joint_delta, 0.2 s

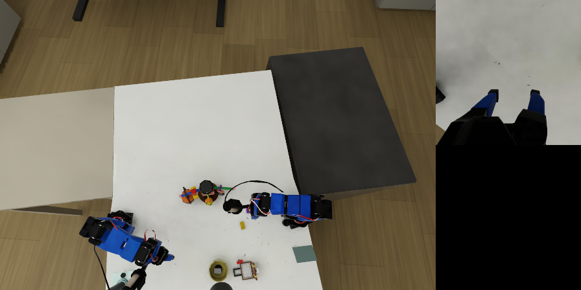R joints 24 -27 40 72 102, 23 -157 67, 1 9 -100, 100 -5 1, 37. L joints 21 -15 17 85 -4, -85 148 93, -2 -3 -100, -58 -82 4, 45. Camera -25 -43 894, 33 -1 -94, -8 -100 -1

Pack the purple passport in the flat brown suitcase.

R507511531454503501 L500500500500500501
